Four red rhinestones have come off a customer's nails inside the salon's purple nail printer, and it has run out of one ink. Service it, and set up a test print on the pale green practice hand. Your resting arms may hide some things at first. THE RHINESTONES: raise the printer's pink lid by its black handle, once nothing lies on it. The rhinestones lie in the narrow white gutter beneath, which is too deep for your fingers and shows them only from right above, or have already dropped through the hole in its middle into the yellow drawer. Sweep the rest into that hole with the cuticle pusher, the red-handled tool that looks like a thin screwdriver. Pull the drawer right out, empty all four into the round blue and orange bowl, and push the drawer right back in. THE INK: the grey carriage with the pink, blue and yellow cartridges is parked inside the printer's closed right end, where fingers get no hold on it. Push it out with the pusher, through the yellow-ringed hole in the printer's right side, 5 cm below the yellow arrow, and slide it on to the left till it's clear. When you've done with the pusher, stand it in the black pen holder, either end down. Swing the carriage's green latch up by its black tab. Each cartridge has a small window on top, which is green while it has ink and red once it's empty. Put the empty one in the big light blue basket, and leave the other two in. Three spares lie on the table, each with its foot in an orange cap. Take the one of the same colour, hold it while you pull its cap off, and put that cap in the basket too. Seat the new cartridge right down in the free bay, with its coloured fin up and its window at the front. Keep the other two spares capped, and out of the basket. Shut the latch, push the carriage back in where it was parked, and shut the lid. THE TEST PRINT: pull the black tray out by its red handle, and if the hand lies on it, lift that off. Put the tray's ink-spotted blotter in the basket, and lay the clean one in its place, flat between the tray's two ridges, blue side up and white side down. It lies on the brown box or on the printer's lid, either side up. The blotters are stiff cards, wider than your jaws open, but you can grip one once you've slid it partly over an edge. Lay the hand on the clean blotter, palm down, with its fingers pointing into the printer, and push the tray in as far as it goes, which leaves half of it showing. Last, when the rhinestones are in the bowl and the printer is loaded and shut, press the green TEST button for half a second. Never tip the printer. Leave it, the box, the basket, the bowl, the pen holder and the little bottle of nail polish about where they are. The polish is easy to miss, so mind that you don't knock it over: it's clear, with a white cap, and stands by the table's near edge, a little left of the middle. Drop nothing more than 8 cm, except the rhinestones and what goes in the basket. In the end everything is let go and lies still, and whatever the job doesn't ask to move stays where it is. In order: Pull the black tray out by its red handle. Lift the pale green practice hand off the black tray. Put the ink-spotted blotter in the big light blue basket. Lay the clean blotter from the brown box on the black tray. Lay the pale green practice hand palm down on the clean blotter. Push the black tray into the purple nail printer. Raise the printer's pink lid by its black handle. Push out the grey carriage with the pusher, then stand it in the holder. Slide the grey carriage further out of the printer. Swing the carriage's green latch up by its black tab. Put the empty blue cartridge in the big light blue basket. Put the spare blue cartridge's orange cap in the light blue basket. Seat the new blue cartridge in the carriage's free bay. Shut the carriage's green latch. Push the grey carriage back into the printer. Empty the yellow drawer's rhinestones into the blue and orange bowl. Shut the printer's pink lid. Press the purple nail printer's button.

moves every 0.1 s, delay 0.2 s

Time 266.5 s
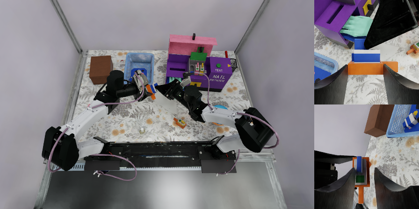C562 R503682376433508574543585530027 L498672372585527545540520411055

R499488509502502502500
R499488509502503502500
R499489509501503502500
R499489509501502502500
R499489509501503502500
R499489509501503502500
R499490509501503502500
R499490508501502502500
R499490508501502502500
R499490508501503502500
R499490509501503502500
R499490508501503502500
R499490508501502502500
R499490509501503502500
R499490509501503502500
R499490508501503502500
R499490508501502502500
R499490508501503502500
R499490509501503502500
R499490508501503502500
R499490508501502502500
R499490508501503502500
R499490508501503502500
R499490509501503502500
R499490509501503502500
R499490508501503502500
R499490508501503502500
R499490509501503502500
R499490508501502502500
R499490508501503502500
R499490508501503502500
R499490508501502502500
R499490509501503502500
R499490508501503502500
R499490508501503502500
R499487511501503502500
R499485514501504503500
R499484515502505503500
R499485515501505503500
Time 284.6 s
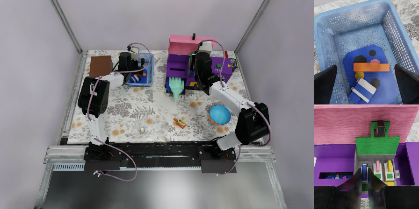C562 R559674418511521597599497489007 L473702437524544587596504471092

R501506512 L488454471502502499500
R500504512 L487462467501503499500
R500505510 L485475461502506499500
R499506508 L485485456502509499500
R499506506 L484491452503512499500
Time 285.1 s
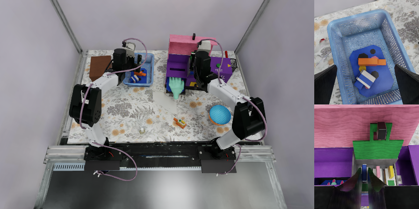C562 R560678422512522597599496489007 L469686430525539589596504472092

R499504504 L490489465505511499500
R500505502 L493483468508512498500
R500507501 L494480467510513498500
R500509501 L492482461510514498500
R500511500 L493482468509513499500
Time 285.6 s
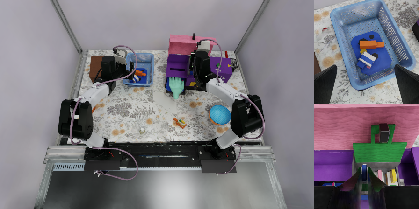C562 R560679425511521597599497489007 L461684415532537587594501466092

R501514499 L496481473509513499500
R501514498 L499485476508512499500
R501515498 L499492476506511500500
R501516497 L500493477505510500500
R501517496497499499494 L502492482505509500500
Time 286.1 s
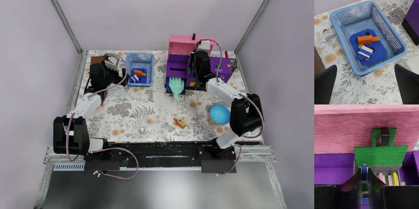C562 R560679426511519597599498489007 L456679403540529587591501458092

R501517496497499499494 L502494485504509500500
R502518496497500499494 L502496486504508501500
R502518495496500498494 L501496487503507501500
R501519495496500498494 L502496487504507501500
R502519495496500498494 L502495487504506501500
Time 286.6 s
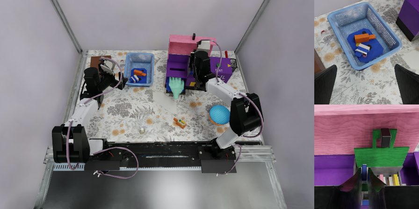C562 R560679427511518598599498489007 L455677398545525586588501453092

R502518495496500499494 L502498489502506501500
R501518494496500499494 L503499492502505501500
R502517494496500499494 L503500495501505501500
R502517494496500499494 L504501496501504502500
R502517494496500499494 L504501496501504502500
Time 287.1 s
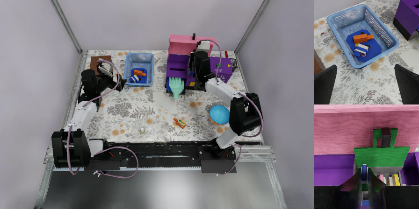C562 R560679427511519598599498489007 L454675395548522585587502451092

R502517494496500499494 L504501496501503502500
R502517494496500499494 L504501496501503502500
R501515495497500499494 L504501496501503501500
R500508497 L504501496501503501500
R500502499 L504501497501503501500
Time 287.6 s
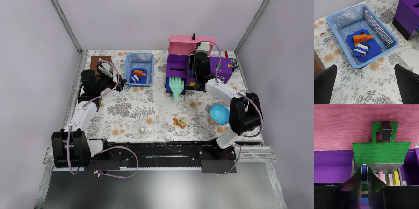C562 R560682426511521597599497489007 L454675395548522585587502450092

L504500497501503501500
L504499497501503501500
L504499497501503501500
L504500497501503501500
L504500497501503501500
L504499497501503501500
L504499497501503501500
L504499497501503501500
L504499497501503501500
L504500497501503501500
R499502500 L503500497501503501500
R498505500 L503500497501503501500
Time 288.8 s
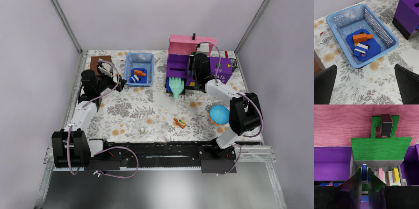C562 R560684425511521597599497490007 L454676395548522585587502450092

R497508500 L503500498
R497510500 L502500498
R498511500499500500494 L502500498
R498511500498500500494 L501500498
R498510500495500501494 L501500498
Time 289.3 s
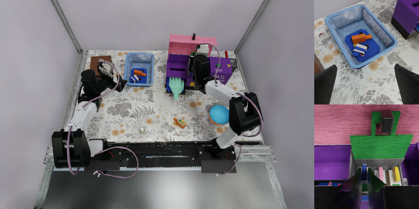C562 R560686425511521597599497490007 L455676395549522584586502449092

R498510501493500501494 L501500498
R498511502490500501494
R498511504488500501494
R498512504489500501494
R498513504490499502494
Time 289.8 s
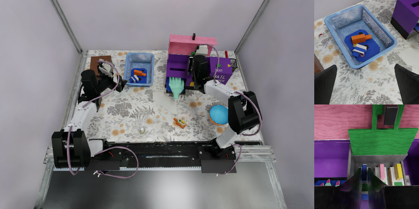C562 R560689425511526596599496489007 L455675394550522584586503448092

R498514503493499502494
R497517503494499501494 L500502500
R497517502495499501494
R497517502495499501494
R498510501495499501494
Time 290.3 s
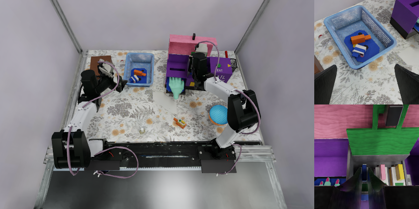C562 R560690426511531594599496489007 L455675394551521584585504448092

R499504501495499500494
R499504501495499500494
R499504501495499500494
R498503500496499500494
R498503500497500500494
R498502501497500500494
R498502500497500500494
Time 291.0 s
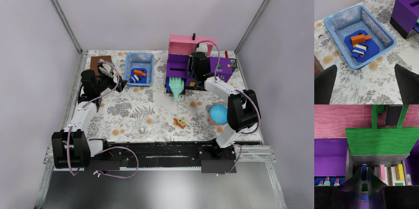C562 R560691426511532594599496490007 L455675394551521584585504448092

R499502501497500500494
R499502501497500500494
R499502501497500500494
R498502500497500500494
R498502500497500500494
R498502500
R499502500
R499502501
R499502500
R499502500
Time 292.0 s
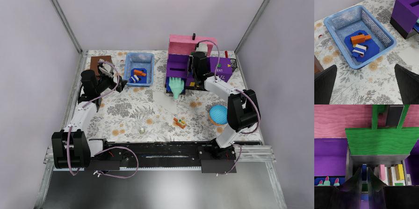C562 R560691426511533594599496490007 L455675394551521584585504448092

R499502500
R500502500
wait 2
R499502500
R499502500499500500514
R499502500499500500509
R500502500499500500508
R498502500
R498502499
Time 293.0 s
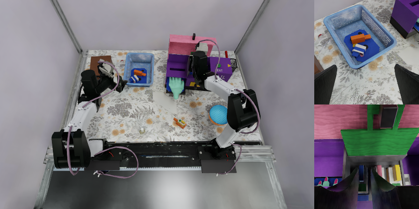C562 R561691426512534593599496489016 L455676394551522583585503448092

R498502499
R499493496
R499484494
R501473491
R502463489503499500500
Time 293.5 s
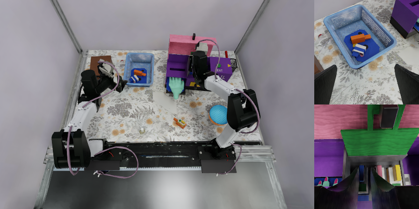C562 R561691426512535593599496489016 L455676394551522584585503448092

R508451485510499500500
R514442483516500500500
R516447494516500499500
R515460506513500498500
R512478511508500498500
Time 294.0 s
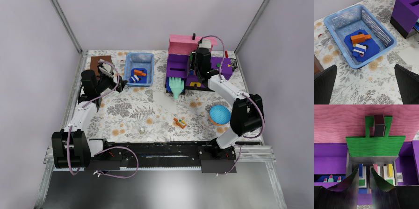C562 R562680423510531595599497490016 L455676394550522584585503448092

R507486509505500498500
R501487505505499499500
R499485504505499499500
R500485503505499499500
R500485503505499499500
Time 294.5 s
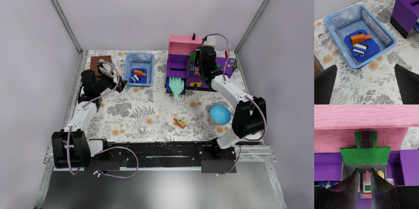C562 R566676424512527596599497489016 L455676394550522584585503448092

R500486503505499499500
R500487503505499499500
R500486503505499499500
R500486503505499499500
R501486503505500499500
R501487503505500499500
R501486503505500499500
R501486503505500499500
R501486503505500499500
R501487503505500499500
R503487511506499498517
R505488518506499498517
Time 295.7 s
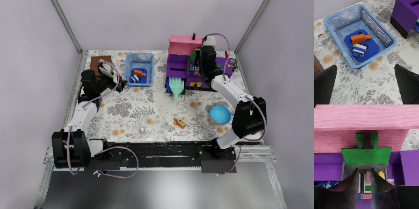C562 R565675425511526596599497490016 L455676394550522584585503448092

R505489517506499498512
R504491516504499499500
R502491512504499499500
R502489514504499499500
R503492514
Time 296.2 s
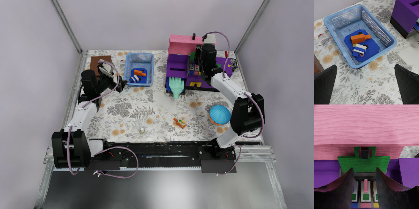C562 R566675429511525596599495490032 L455676394550522584585503448092

R503494513502500499500
R503495512
R502494509
R502494506
R502495503
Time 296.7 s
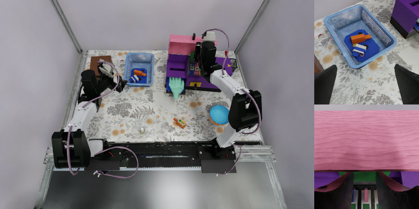C562 R567675434511524596599495490032 L455676394550522584585503448092

R501492501
R501490500502500500500
R501488499
R501486498503500501500
R501489497
R501491497
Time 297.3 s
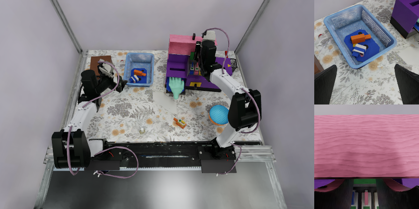C562 R567674434511524597599495490032 L455676394550522584585503448092

R501491497
R501491497
R502491497
R501491497
R501491497
R501491497
R501491497
R501491497
R501491497
R501492497
R501495498
hold
R501503500
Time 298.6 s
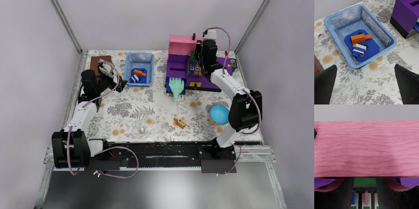C562 R567672434511522597599496490032 L455676394550522584585503448092

R501504500
R501504500
R501503500
R501503500
R501503500
R501504500
R501504500
R501503500
R501503500499500500494
R501503500499500500494
R501503500499500500488
R501503500499500500488
R501503500499500500488
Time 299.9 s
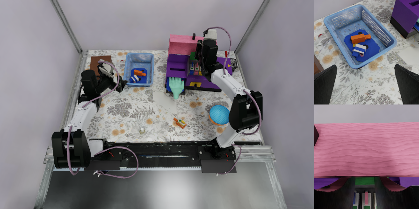C562 R567671434511521597599496490026 L455676394550522584585503448092

R501503500499500500490
R500503500499500500492
R499502500499500500493
R499502500499500500495
R499502500499500500495
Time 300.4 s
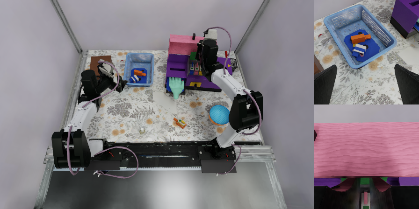C562 R567671434511522597599496490012 L455676394550522584585503448092

R499500492502501500504
R498497484504502499500
R498499476506502499500
R499501470507502498500
R499505470507502498500
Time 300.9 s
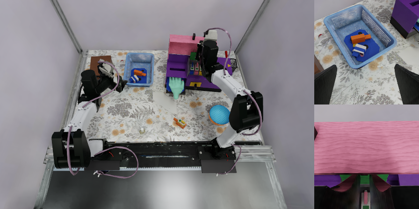C562 R567671432510520597599496490012 L455676394550522584585503448092

R499507472508502499500
R499510475509503499500
R499512475509503499500
R499514477509503499500
R500516478509503499500
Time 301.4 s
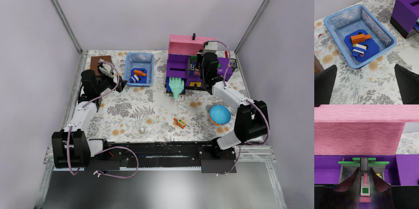C562 R567674422510513599599496491012 L455676394550522584585503448092

R500522481508503499500
R500528483507503499500
R500531486507503499500
R500534487506503499500
R500535490506503499500
